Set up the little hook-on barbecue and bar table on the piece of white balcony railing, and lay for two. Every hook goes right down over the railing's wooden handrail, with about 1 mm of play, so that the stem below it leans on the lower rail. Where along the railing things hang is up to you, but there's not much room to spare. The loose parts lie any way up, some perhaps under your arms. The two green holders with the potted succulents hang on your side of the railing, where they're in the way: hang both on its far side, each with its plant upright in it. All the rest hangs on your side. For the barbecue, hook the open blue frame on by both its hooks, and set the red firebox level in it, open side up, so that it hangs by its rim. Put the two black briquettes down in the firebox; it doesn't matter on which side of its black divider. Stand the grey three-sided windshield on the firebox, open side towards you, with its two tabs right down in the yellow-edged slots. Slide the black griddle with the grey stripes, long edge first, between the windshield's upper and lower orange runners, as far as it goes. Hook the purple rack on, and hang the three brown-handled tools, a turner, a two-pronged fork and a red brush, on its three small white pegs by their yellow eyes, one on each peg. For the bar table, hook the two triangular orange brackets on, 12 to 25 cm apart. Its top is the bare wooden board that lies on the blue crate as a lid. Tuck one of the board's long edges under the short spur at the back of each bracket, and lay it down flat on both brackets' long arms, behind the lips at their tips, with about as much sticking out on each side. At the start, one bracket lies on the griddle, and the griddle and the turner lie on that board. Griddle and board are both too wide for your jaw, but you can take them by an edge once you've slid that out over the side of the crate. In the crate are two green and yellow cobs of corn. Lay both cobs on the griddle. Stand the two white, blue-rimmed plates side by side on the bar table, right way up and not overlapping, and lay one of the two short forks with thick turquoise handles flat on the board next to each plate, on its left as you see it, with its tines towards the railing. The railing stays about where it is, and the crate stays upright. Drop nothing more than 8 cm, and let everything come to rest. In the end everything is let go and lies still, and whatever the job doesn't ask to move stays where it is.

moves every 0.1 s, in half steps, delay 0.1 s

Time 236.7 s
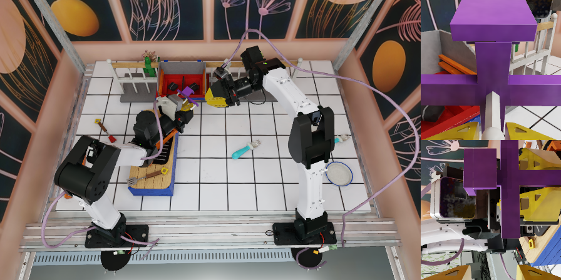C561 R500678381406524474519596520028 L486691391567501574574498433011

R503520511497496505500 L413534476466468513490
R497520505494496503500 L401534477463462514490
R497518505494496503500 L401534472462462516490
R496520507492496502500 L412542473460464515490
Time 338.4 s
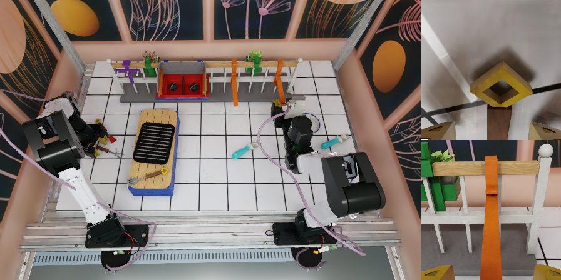C561 R569697396499510599600500501048 L399738367524597490534501594040

hold
L503500499501500498460
L503500499501500498460
L503500499501500498482
L500498500501500498490
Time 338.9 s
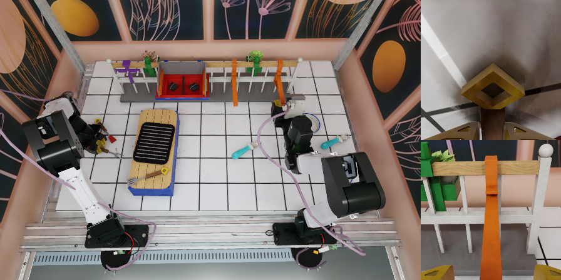C561 R569697396499510599600500501048 L399738367524597490534501594011

L500498500500500500490
L500498500500500500490
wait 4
L499480497
L500462496
L500440500504502502490
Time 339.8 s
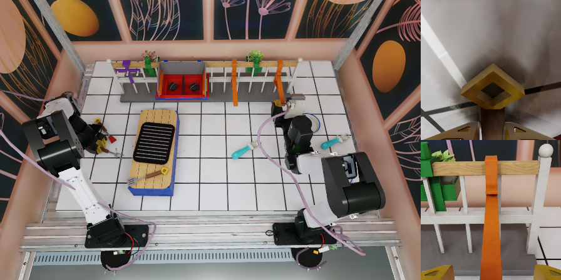C561 R569697396499510599600500501048 L399738367524597490534501594011

L499416506507504504490
L494394520517510511490
L493382526523516517490
L493384535531522523490
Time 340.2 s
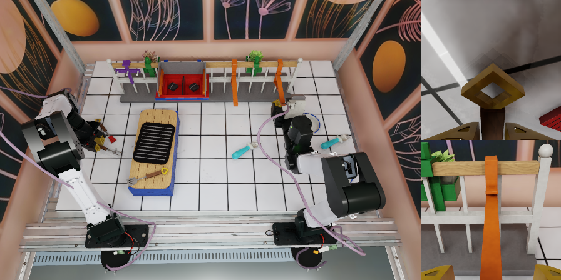C561 R569697396499510599600500501048 L399731368523597492535499594011

L491394538536526526490
L489408537537528529490
L488416539538528531490
L488422544541530533490
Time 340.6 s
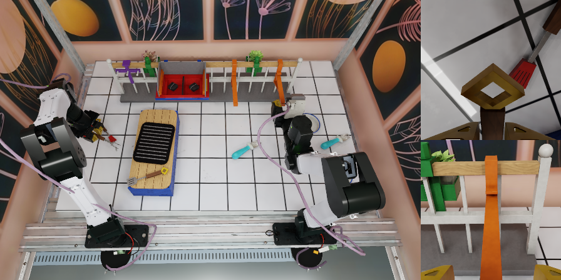C561 R569697396499510599600500501048 L400720373516599503545490589011

L493428544543532534490
L494434545545532535490
L493436546545530535490
L493434555548530537490
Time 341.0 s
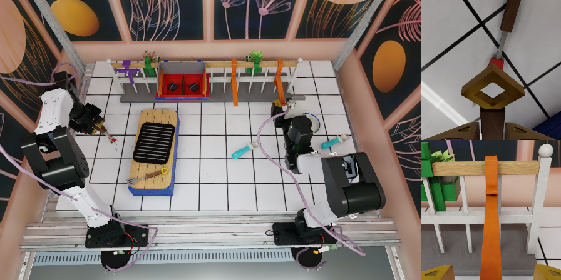C561 R569697396499510599600500501048 L402712377507598517558482579011

L492430562550528538490
L494428567552528539490
L494426571554528538490
L495424577556526539490
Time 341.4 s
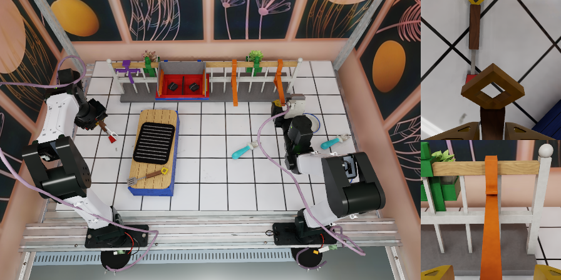C561 R569697396499510599600500501048 L404708381501595531570478568011

L496422580558526540490
L498420585560526541490
L498418588562524540490
L501422591564524541490
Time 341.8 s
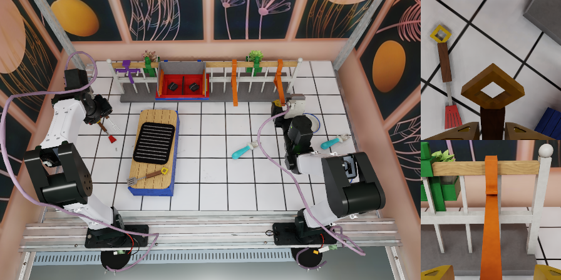C561 R569697396499510599600500501048 L407705390495587549582476551011

L503422592567522540490
L507430592567522540490
L507434592568520539490
L511438590568520539490
